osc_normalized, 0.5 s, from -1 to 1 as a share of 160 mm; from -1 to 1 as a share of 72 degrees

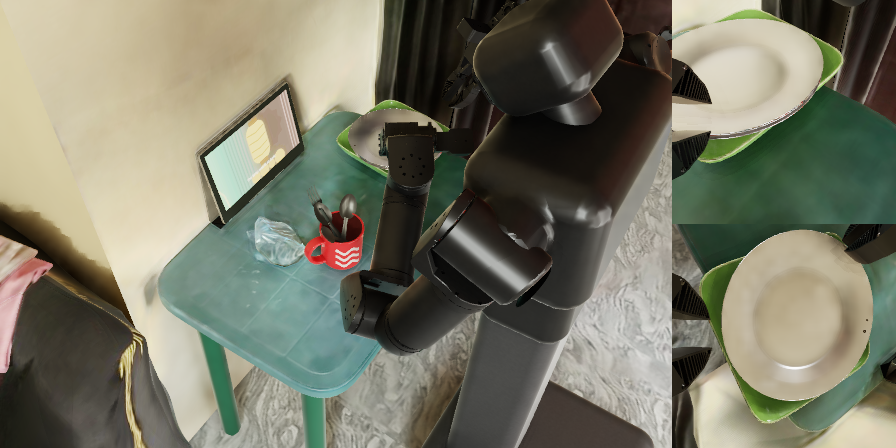R 354 -412 100, 35 42 -84, 86 -51 11, 22. L 361 -197 80, 33 -50 -80, -47 65 -60, 22. Camera -160 805 1138, 37 -55 -75, -83 -56 0

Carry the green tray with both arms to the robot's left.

[0.700, 0.024, -0.102, 0.096, 0.157, -0.251, 0.52, -0.190, 0.228, -0.044, -0.218, -0.065, -0.042, 0.54]
